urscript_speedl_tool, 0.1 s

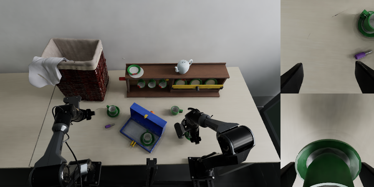R 271 940 345, 19 98 0, -13 2 99, 83. L -331 807 396, -5 93 37, 99 0 13, 69. Camera 998, -2 83 55, 100 3 0

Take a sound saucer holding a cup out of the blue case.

speedl(in_tool([-0.005, 0.038, 0.082, 0.05, 0.01, 0.19]), a=5) # right
rq_move(69) # right
speedl(in_tool([0.000, 0.000, 0.000, 0.00, 0.00, 0.00]), a=5) # left
rq_move(76) # left
